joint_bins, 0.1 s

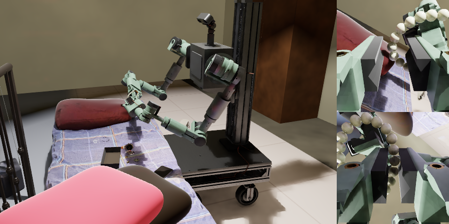R joints 120 -87 -81 -94 83 87 85, 490 -36 329, 3 97 -22, -77 -12 -63, 9. L joints 61 113 -97 -97 -65 75 28, 533 -12 321, 14 -99 0, -86 -13 49, 21. Torso joints 293. Base. Camera 666 1674 858, -20 -92 -34, -98 22 0

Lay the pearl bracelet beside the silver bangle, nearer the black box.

128 129 129 128 129 129 128 15 129 127 127 127 127 129 128 74 128 128 128 128
